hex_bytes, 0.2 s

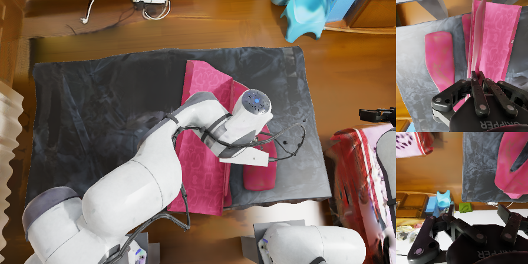R 521 813 331, -5 87 49, -100 -2 -7, 88. L 121 964 266, -3 100 -4, -100 -2 10, 9. Camera 1223, 0 95 31, 100 0 0

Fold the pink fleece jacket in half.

7FA7F580A80680B7FD00080865491580F805807FF3
